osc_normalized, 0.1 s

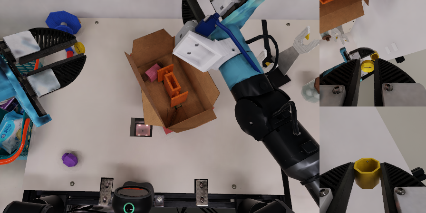R 425 -92 369, 92 38 1, 18 -46 87, 34. L 291 113 381, 63 -67 -39, 77 45 45, 17. Camera 110 -32 700, 27 1 -96, 1 -100 -1

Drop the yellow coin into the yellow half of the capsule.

[0.010, 0.090, -0.011, 0.063, 0.001, 0.032, 1.00, 0.045, 0.029, -0.044, -0.032, 0.050, 0.039, 1.00]
